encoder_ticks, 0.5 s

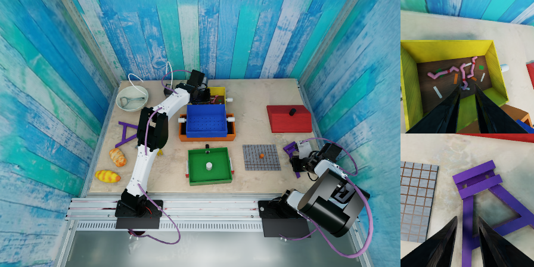R joints -40 70 23 -20 -22 -42, 218 -404 21, 51 6 -86, 12 -99 1, 32. L joints -26 141 124 -33 9 -21, 557 11 77, 49 -41 -77, -22 -91 34, 24. Camera -108 22 852, 49 3 -87, 1 -100 -2
1593,2849,2308,1825,1795,1566,32,1755,3657,3453,1672,2150,1807,24

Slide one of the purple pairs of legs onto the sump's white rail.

1600,2860,2299,1843,1810,1580,32,1755,3634,3460,1657,2151,1814,24
